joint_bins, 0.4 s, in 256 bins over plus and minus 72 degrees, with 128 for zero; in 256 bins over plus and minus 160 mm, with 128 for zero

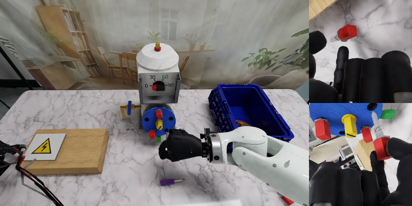R joints -56 -40 27 -91 -114 -10 -44, 422 -59 132, 40 28 -87, -5 -94 -33, 14, tips -9 -145 193, -1 -159 185, -30 -138 95, -13 -136 83, 2 -128 80. L joints 90 -32 -71 -84 -19 53 14, 437 526 52, 50 -41 -76, 7 90 -44, 28, tips -34 149 186, -23 175 182, -29 139 86, -18 136 76, 1 130 70. Camera 166 -11 624, 68 0 -73, 0 -100 0

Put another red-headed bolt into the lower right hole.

130 125 128 133 128 126 127 0 128 128 128 128 128 128 128 128 128 128 128 128 128 128 128 128 128 128 128 128 128 128 84 128 128 128 128 128 128 128 128 128 128 128 128 128 128 128
